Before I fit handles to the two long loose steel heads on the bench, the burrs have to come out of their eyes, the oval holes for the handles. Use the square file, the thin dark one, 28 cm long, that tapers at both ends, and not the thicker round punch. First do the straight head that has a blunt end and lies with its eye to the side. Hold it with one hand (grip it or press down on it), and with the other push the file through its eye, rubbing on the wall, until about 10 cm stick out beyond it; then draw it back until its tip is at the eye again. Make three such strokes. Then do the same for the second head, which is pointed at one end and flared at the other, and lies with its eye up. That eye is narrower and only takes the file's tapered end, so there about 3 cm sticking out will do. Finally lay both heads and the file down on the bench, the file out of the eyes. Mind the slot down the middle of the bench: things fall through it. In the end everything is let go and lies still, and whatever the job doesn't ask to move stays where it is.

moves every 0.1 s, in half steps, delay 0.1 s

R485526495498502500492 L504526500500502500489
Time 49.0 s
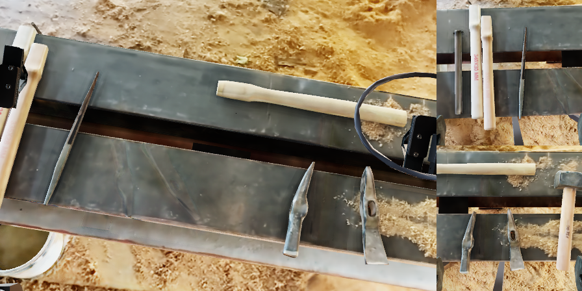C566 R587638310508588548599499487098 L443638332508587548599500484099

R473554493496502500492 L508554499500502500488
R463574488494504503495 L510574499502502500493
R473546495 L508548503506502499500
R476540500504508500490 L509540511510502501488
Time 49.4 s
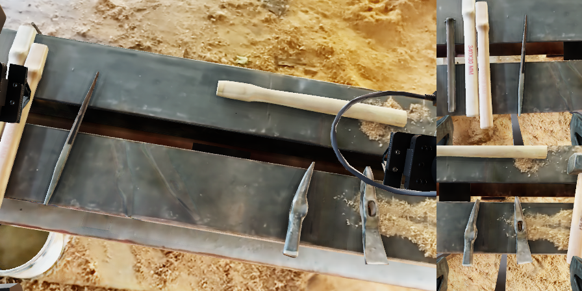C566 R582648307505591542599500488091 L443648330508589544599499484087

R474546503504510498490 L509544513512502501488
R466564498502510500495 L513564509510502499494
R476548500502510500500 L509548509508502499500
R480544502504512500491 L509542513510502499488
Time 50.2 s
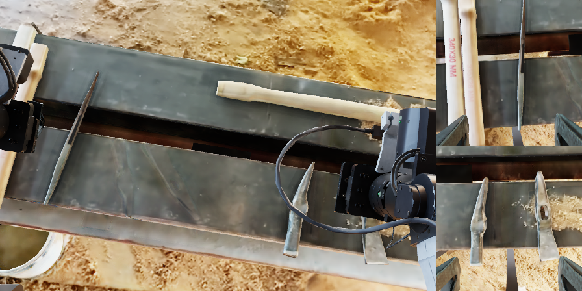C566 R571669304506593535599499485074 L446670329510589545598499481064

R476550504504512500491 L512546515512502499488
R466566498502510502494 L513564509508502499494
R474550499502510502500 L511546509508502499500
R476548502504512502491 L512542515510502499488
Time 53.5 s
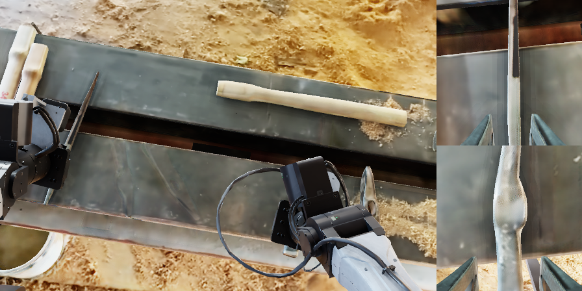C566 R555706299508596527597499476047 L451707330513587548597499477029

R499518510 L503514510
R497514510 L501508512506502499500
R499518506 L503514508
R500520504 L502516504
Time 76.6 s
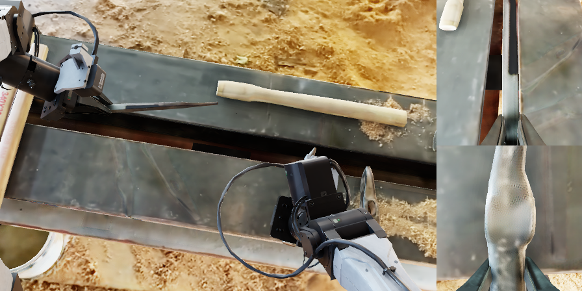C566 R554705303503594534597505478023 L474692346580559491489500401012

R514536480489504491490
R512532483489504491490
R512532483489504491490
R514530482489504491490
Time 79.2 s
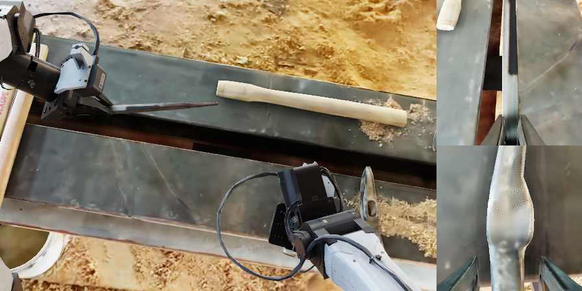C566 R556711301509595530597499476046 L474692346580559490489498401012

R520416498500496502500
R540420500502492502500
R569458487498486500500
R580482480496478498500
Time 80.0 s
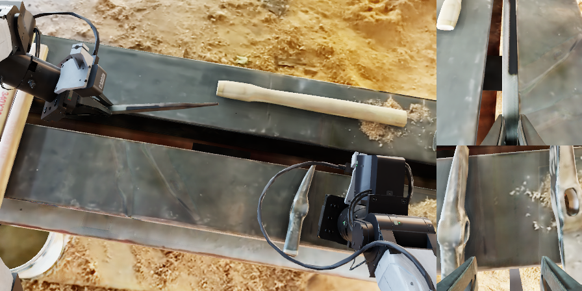C566 R573697302508593534598499479049 L474692346580559490489498401012

R540510502506470501500
R527510507508470503500
R523514508506474503500
R525514506506478503500
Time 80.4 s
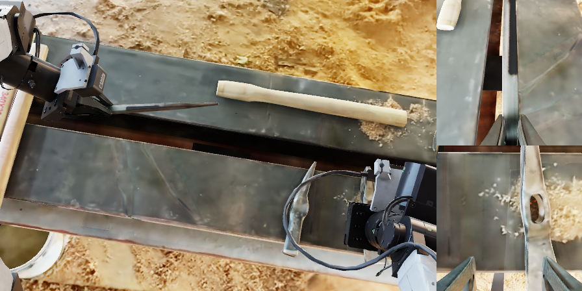C566 R584699301506593537599498488050 L474692346580559490489498401012

R519512506506480503500
R511510507507482505500
R509510507507486505500
R507510505505488506500
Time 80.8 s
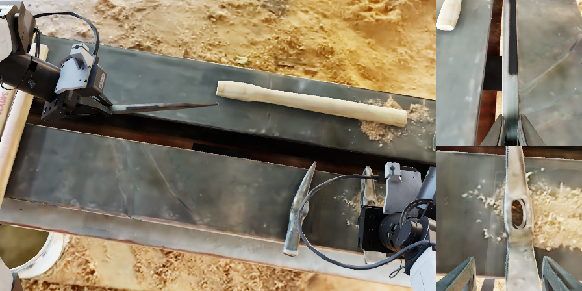C566 R588700301504592538600498493050 L474692346580559490489498401012

R507508505505488506500
R508508503505488506500
R507506505507490505500
R501502506507492505500
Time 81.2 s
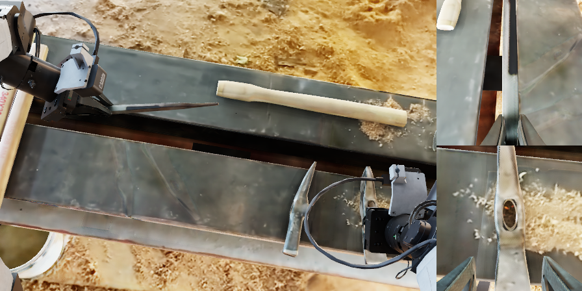C566 R590701301503592539600498496050 L474692346580559490489498401012

R495502507505492506500
R492502505505494506500
R492502503503496506500
R492502503503496506500
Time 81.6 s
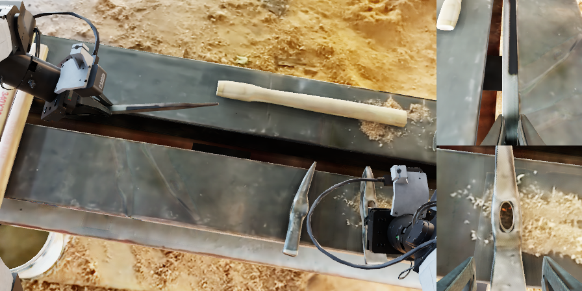C566 R591701301502592540600498498050 L474692346580559490489498401012

R494502503
R496502500
hold
hold
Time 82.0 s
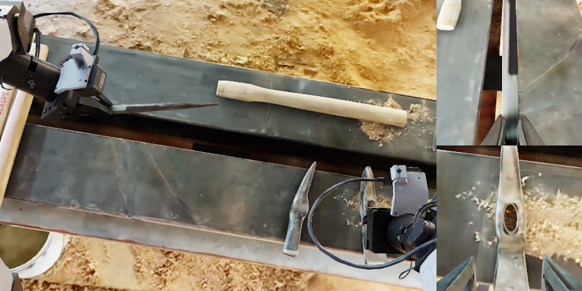C566 R590701302500591541600500500050 L474692346580559490489498401012

hold
hold
hold
R502520500
R502534500
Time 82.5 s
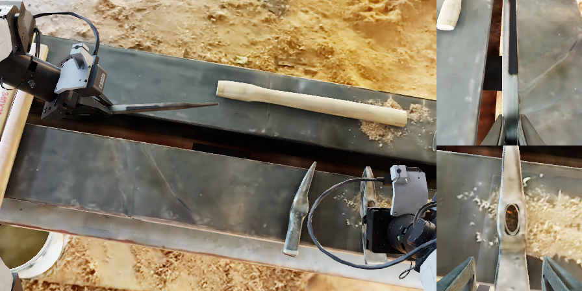C566 R590702302499591541600501500050 L474692346580559490489498401012

R502542500
R504526502
R507518507
R507514509506500495500
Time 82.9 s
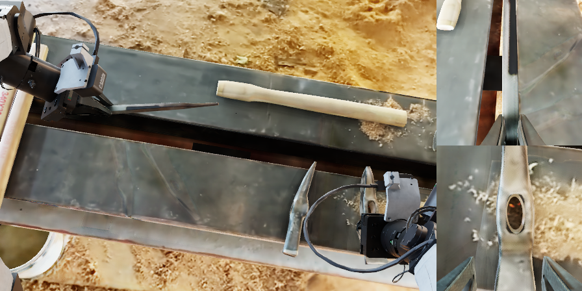C566 R590707301499592540600501500050 L474692346580559490489498401012

R505520506
R504520504
R505518506
R505516506
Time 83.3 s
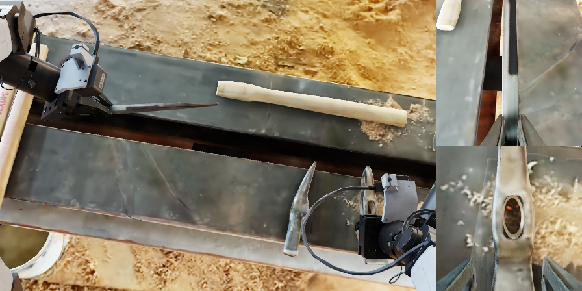C566 R590710301499592540600501500050 L474692346580559490489498401012

R504516504
R504510504
R504506504
R502502504
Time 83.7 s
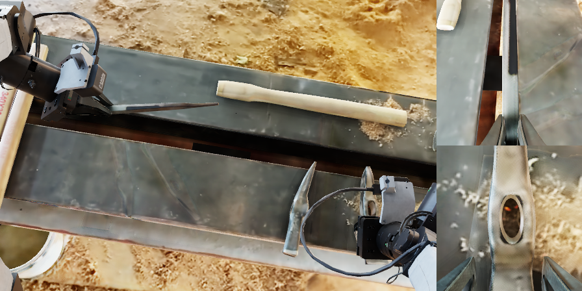C566 R590713302500591541600501500050 L474692346580559490489498401012

hold
hold
hold
hold
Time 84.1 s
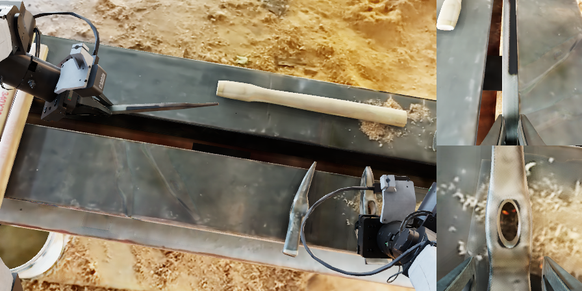C566 R591713302500591541600500500050 L474692346580559490489498401012

R500502498498500500460
R500500498498500500460
R500500498498500500469
R500500498498500500469
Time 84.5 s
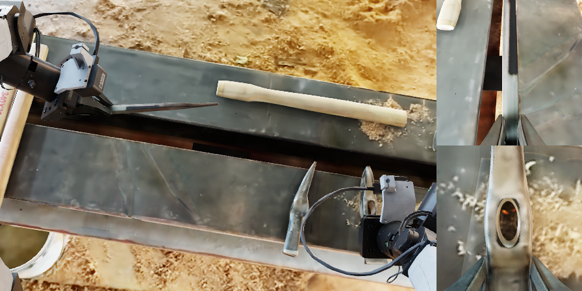C566 R591713302500591541600500500032 L474692346580559490489498401012

R500500498498500500469
R496470500498500504490
R492440503499502506490
R492438505
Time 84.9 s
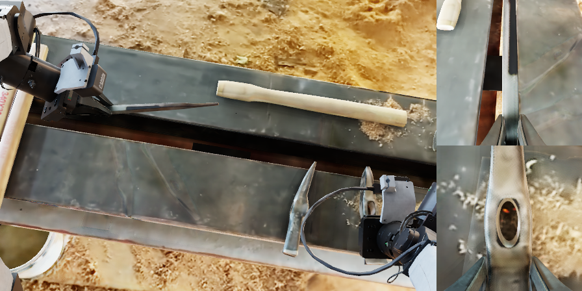C566 R590712301499592539600501500032 L474692346580559490489498401012

R486422522507502509490
R482410538514504517490
R463406552517504528490
R446406562520506540490
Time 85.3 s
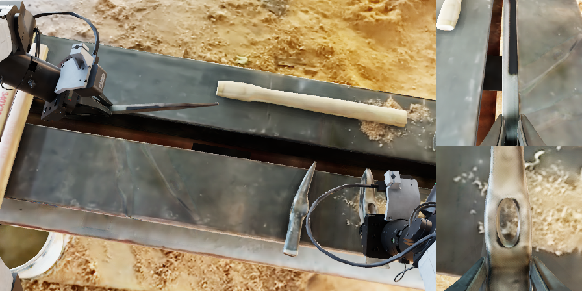C566 R588706300493594534600508498032 L474692346580559490489498401012

R432412565519506548490
R424418564518506554490
R422422564516506557490 L504500500
R420420564518506558490 L508502497
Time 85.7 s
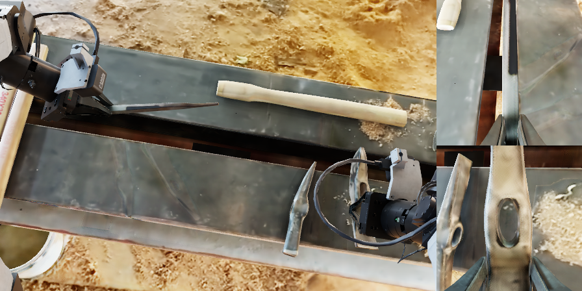C566 R580697306476590537596527495032 L474692346580559490489498401012

R418416565518508560490 L516504496
R418412567520508560490 L522504496
R417410569520506562490 L529506491
R417406571520506562490 L533506489
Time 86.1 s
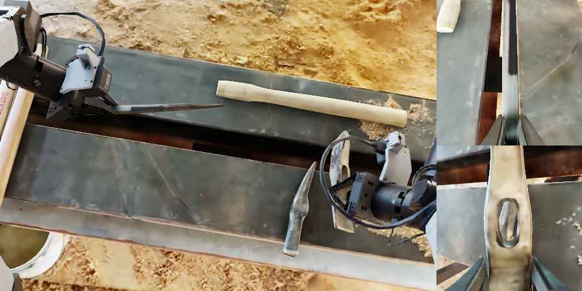C566 R569692312457581539586550490032 L477692346580559489488499401012

R419402573523506564490 L535504490
R419398575525506564490 L536500494
R425396574526504562490 L534496497
R433400569526502556490 L532494499502496498490
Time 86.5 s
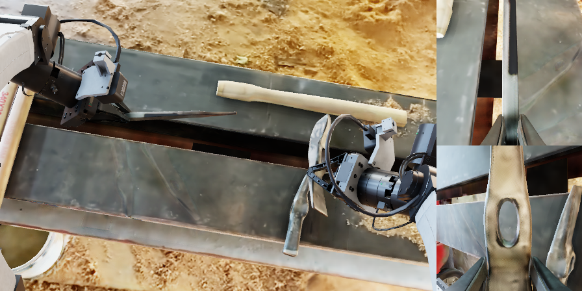C566 R558686318440568543569571485032 L482694344579560488487497401012

R442406560525500550490 L528492499502496496490
R459418546526498538490 L520492500502496496490
R462424540525496532490 L518490498502496496490
R465432534523496530490 L518486498502496496490
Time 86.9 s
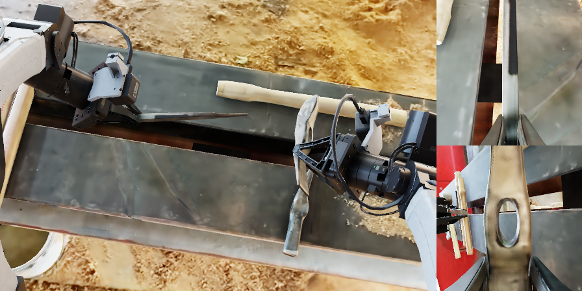C566 R552680325431555547555582484032 L486694344579560488488497401012

R463436528523494528490 L520484498
R464436526523494526490 L520484498
R468436525525492524490 L518486496
R470434525526492521490 L516488496
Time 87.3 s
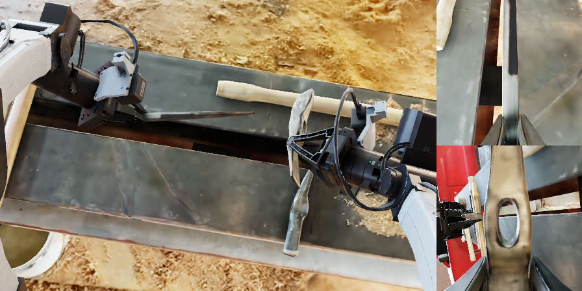C566 R549678327428549549546587482032 L489693344579560489488497401012

R470434525526492519490 L514488497
R472436523526492519490 L514488499
R476438519526490515490 L510488499
R482442516527490513490 L508490497
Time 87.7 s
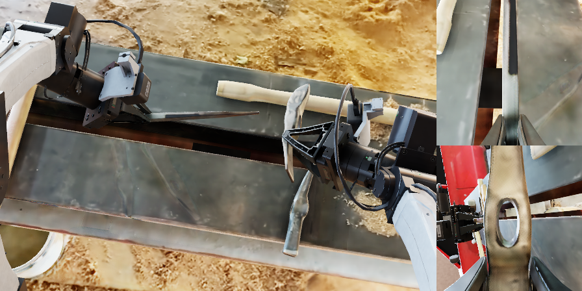C566 R547676329426544551540590481032 L491693343579560489489496401012

R483444514527488509490 L504490498
R483446512527488507490 L504490498
R485448510525488507490 L504490498504500496490
R485448510525488507490 L504490498504500496490
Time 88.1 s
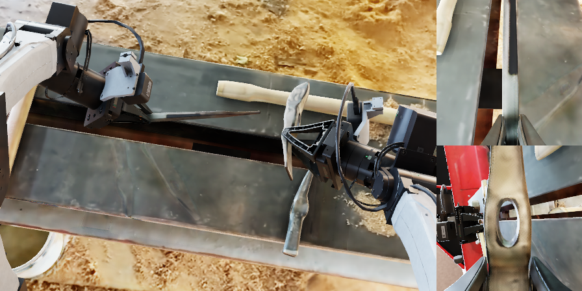C566 R546676329426543551539590482032 L491693343579560489489496401012

R487450509525490506490 L504490500
R489456509522492504490 L504494500
R495464509518494500490 L504496500
R499472506512498499490
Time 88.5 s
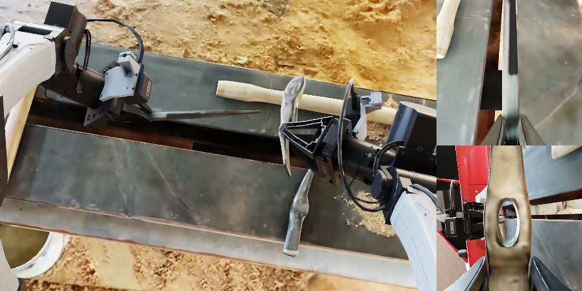C566 R545672330422537551537592489032 L491692343580560490489498401012

R501480506508500499490
R503486506506500497490
R503492506
R502498504
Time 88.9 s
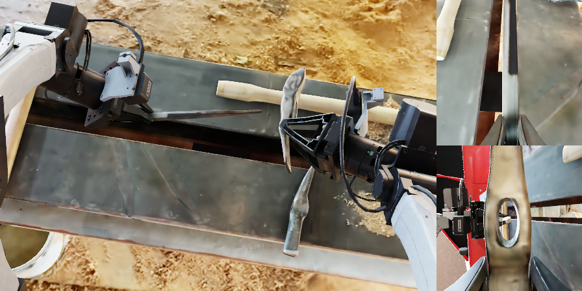C566 R544669330421535551537593493032 L491692343580559490489498401012

hold
R502506498
R502508498
R502506498
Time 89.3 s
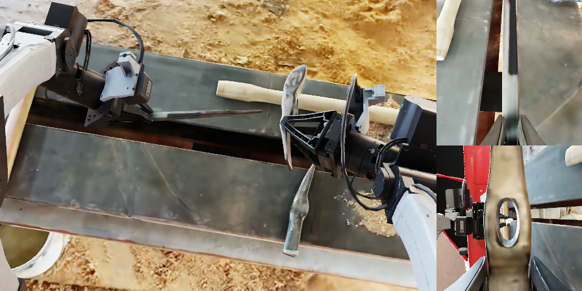C566 R544669331422534552537593494032 L491692343580559490489498401012

R502506498
R502506500
R502504500
hold
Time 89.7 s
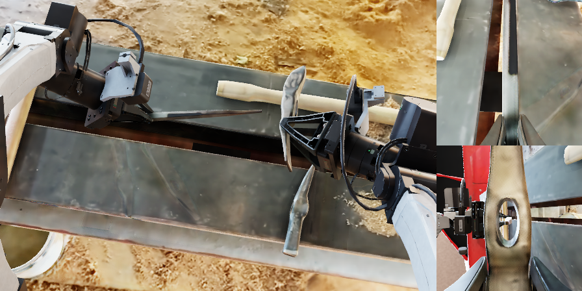C566 R544669330421535551537593494032 L491692343580559490489498401012

hold
L510498501
L520496500
L526494501
L521494504
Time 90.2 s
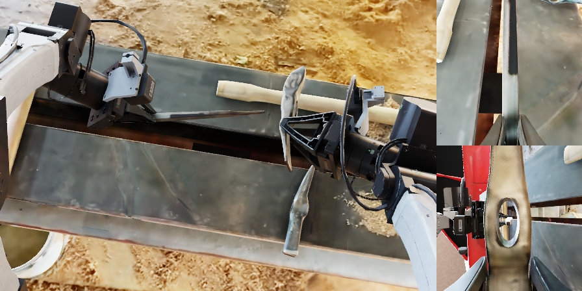C566 R544669330421535551537593494032 L493692343580559489489497401012

L515494507
L513494509
L515492507
L517490506
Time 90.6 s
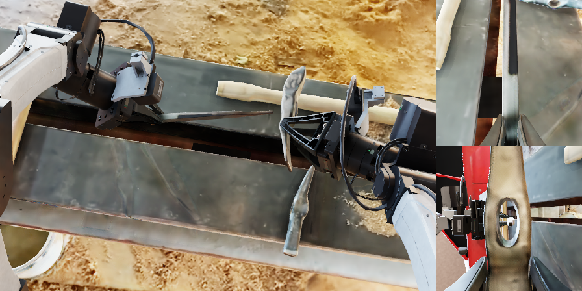C566 R544669330422535551537593494032 L496691342580559489489496401012

L515490507
L509494509
L503496510
L501498510
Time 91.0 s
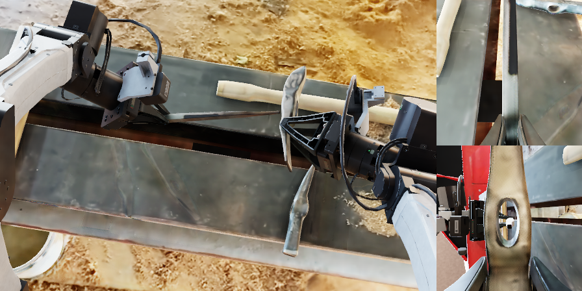C566 R544669330422535551537593494032 L498690342580559488488496401012

L499498510
L499498510
L499498510
L501498508
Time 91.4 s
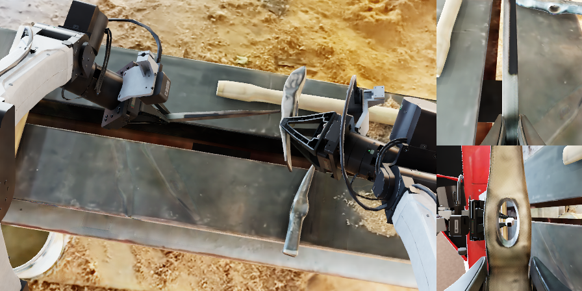C566 R544669330422535551537593494032 L498690342580559489489496401012

L499498508
L499498506
L499498506
L498498504
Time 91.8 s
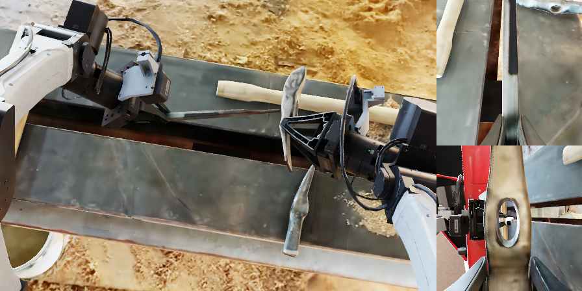C566 R544669330422535551537593494032 L498690343580559489489497401012

L498498504
hold
hold
hold
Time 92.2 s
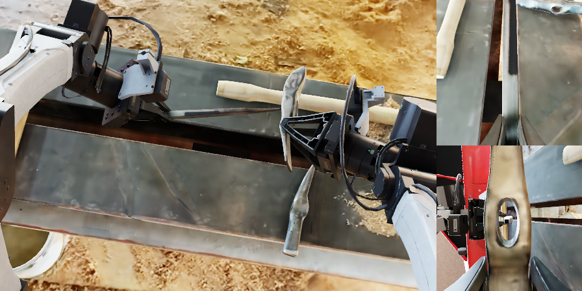C566 R544669330422535551537593494032 L499690343580559490489498401012

hold
hold
hold
hold
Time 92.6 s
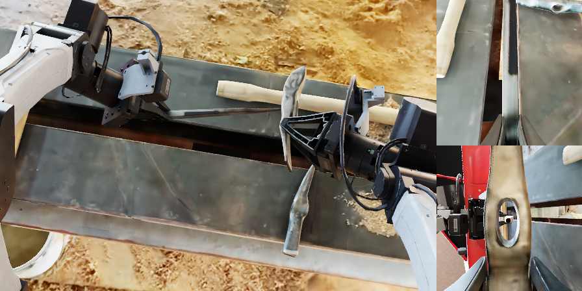C566 R544669330422535551537593494032 L498690343580559490489498401012

L502500498
L504498498
L508496497
L514496497
L518494498
L522494500
L521494512
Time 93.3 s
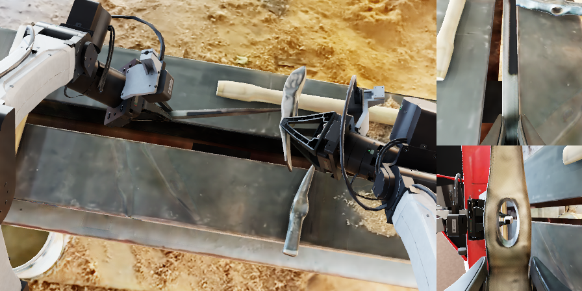C566 R544669330422535551537593494032 L500689343580559490489498401012

L520494520
L523496526
L525502526
L536504514494498499490
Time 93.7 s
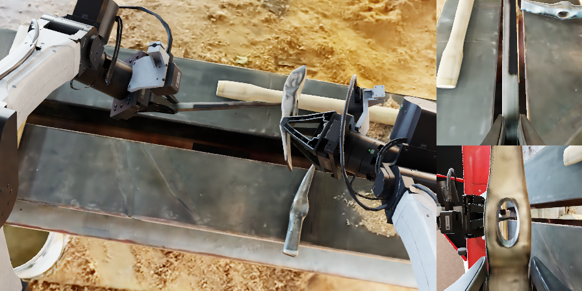C566 R544669331422535552538593494032 L502686345579560492489501401012

R500504498 L543504504492498497490
R500504496 L546500497492498497490
R498502498 L548496499494498497490
R498502498 L542496500
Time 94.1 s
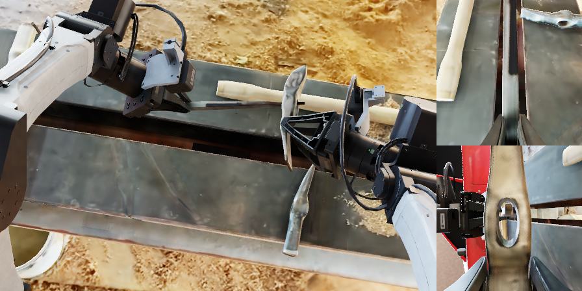C566 R545669331422535552538592494032 L508685345579560490488499401012

L534498501
L522500504
L515502507
L509502507
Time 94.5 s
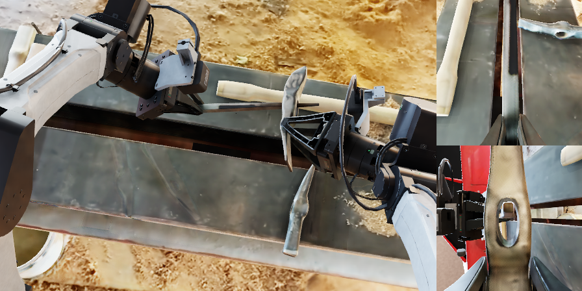C566 R545670331422536552538592493032 L512684344580559489488497401012

L507502509
L495508513
L484512518
L470518519
L460524520
L454528519
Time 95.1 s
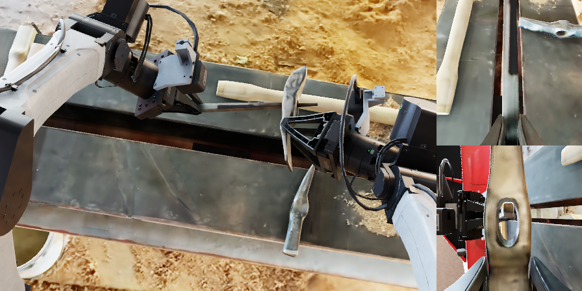C566 R545669331422536552538592493032 L511684344580560489488498401012

L451534517
L459534514
R500504498 L465536510
R500504498 L479534506494498499490
